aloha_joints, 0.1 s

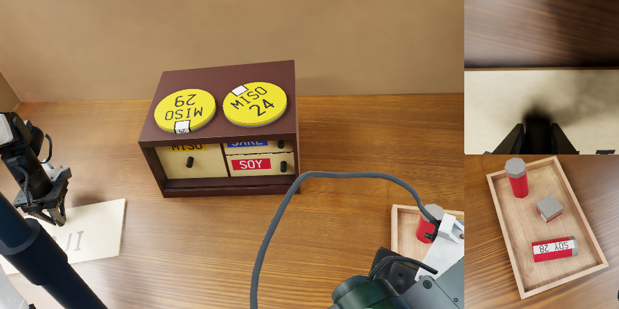R joints -56 24 43 -70 -22 -24, 132 -329 203, 63 -29 -72, -41 -91 0, 95. L joints 25 118 81 -61 -2 11, 308 398 24, -14 -4 -99, 27 -96 0, 16. Camera -116 -201 700, 66 24 -71, 18 -97 -16
[0.444, 2.062, 1.410, -1.069, -0.033, 0.194, 0.17, -0.982, 0.415, 0.758, -1.220, -0.382, -0.423, 1.00]

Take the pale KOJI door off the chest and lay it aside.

[0.444, 2.062, 1.410, -1.069, -0.033, 0.194, 0.58, -0.874, 0.441, 0.733, -1.136, -0.313, -0.331, 0.57]
